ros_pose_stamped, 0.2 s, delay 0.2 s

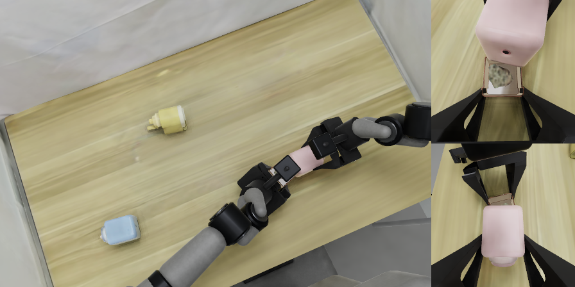R 278 -142 73, -2 63 -78, 100 4 0, 53. L 268 -54 22, 20 -63 -75, -96 -30 -1, 52. Camera 197 131 945, 22 -9 -97, -39 -92 0
right_pose: {position: {x: 0.2784, y: -0.1424, z: 0.0731}, orientation: {x: -0.653, y: -0.679, z: -0.234, w: 0.239}}
right_gripper: {position: 0.0529}
left_pose: {position: {x: 0.2681, y: -0.0545, z: 0.0220}, orientation: {x: 0.752, y: -0.556, z: 0.287, w: 0.207}}
left_gripper: {position: 0.0524}

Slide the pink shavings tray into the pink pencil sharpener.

right_pose: {position: {x: 0.2782, y: -0.1421, z: 0.0733}, orientation: {x: -0.654, y: -0.679, z: -0.233, w: 0.239}}
right_gripper: {position: 0.0476}
left_pose: {position: {x: 0.2609, y: -0.0580, z: 0.0212}, orientation: {x: 0.738, y: -0.577, z: 0.275, w: 0.218}}
left_gripper: {position: 0.0470}
